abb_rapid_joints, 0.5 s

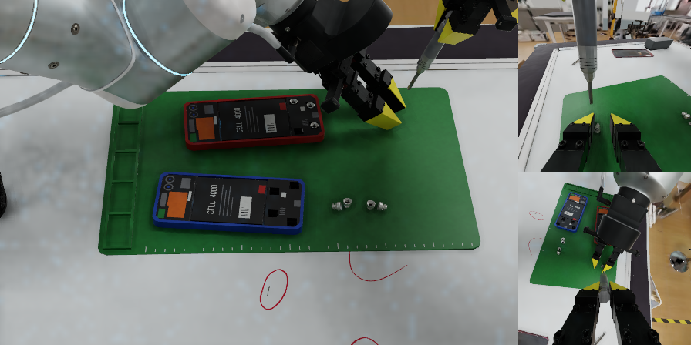R joints -117 52 -28 90 -38 52 -4, 851 -185 147, 9 32 -94, 98 13 14, 14. L joints 63 13 69 64 12 49 14, 852 -143 35, -18 -66 -72, -96 27 0, 24. Camera -4 29 846, 68 -1 -73, -2 -100 0
T_ROB_R: MoveAbsJ [-116.7,51.8,-27.9,90.4,-38.0,51.7,-3.9], vmax, fine, tool0;
T_ROB_R: g_MoveTo 14.0;
T_ROB_L: MoveAbsJ [62.7,12.8,69.5,64.5,12.3,49.4,13.7], vmax, fine, tool0;
T_ROB_L: g_MoveTo 23.9;

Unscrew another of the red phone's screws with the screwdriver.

T_ROB_R: MoveAbsJ [-150.8,42.5,-10.9,96.2,-29.8,55.4,61.4], vmax, fine, tool0;
T_ROB_R: g_MoveTo 0.0;
T_ROB_L: MoveAbsJ [76.4,27.6,48.8,69.2,24.7,42.2,13.1], vmax, fine, tool0;
T_ROB_L: g_MoveTo 24.5;
